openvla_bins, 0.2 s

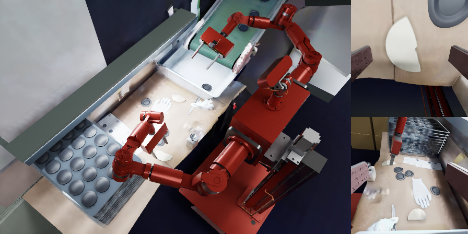R 129 -285 1275, -65 76 1, -74 -64 22, 94. L -82 175 1338, 20 59 78, 57 -72 40, 94. Camera 1281, 0 -53 -85

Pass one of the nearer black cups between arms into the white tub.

128 128 128 128 128 128 255 125 117 136 139 148 173 255
